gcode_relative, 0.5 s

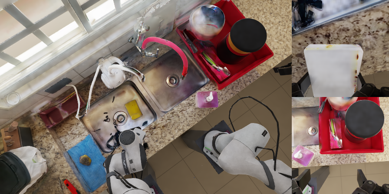R 201 -591 462, 26 -2 -97, -9 -100 0, 88. L 231 139 56, -28 10 -95, -32 -95 0, 86. Camera 318 16 1214, 13 -9 -99, -58 -82 0

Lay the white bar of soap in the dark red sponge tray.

T1 G91 G1 X0.0 Y0.0 Z0.0 A0.0 B0.0 C0.0 S88.2
T2 G91 G1 X34.7 Y38.1 Z17.1 A-1.0 B-0.5 C13.9 S70.4
